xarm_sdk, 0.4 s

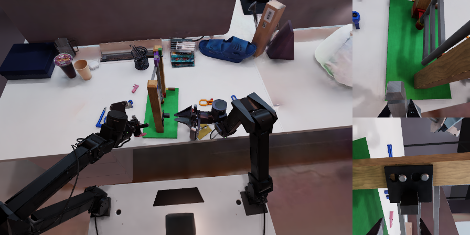R 329 -19 89, 10 99 -2, 7 2 100, 30. L 273 146 158, 68 -30 -67, -9 -94 33, 12. Camera -145 8 863, 52 -3 -85, -8 -100 -2
right.set_servo_cartesian([329.5, -19.3, 89.4, 91.4, -4.1, 174.0])
right.set_gripper_position(288)
left.set_servo_cartesian([272.6, 146.4, 158.5, 153.4, -41.9, 13.1])
left.set_gripper_position(114)

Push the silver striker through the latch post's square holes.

right.set_servo_cartesian([292.3, -22.7, 171.1, 92.6, -29.3, 168.4])
right.set_gripper_position(283)
left.set_servo_cartesian([257.2, 102.1, 227.1, 106.3, -35.7, 49.2])
left.set_gripper_position(0)
